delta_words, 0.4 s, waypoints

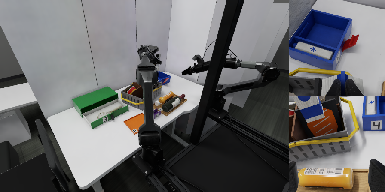R 290 413 947, -75 48 45, 60 22 77, 65. L 75 386 1021, 36 63 69, 88 1 -47, 4. Camera 662, 0 54 84, 100 0 0

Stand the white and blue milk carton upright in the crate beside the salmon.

R right 3 up 3 away 1 tipaway 6 ccw 1 open 1 L right 4 down 20 away 13 tipnear 2 cw 1 tipright 1 close 4
